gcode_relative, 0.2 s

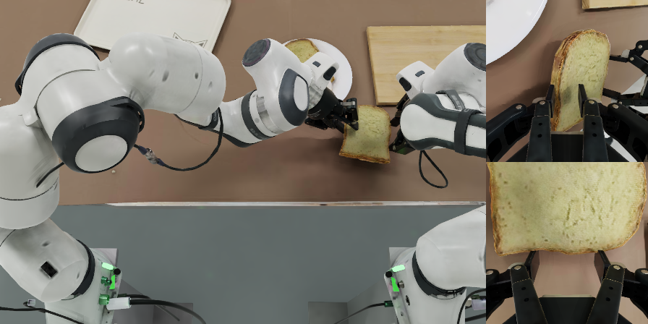R 303 -336 36, 4 18 -98, 99 -17 1, 63. L 321 -228 51, -8 -66 -75, -8 -74 66, 31. Camera -211 16 1063, 40 1 -92, 0 -100 -1

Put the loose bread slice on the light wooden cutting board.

T1 G91 G1 X15.4 Y-7.7 Z-0.3 A-0.2 B0.3 C0.7 S63.2
T2 G91 G1 X14.3 Y-7.2 Z-0.6 A-0.3 B-0.3 C0.8 S30.1
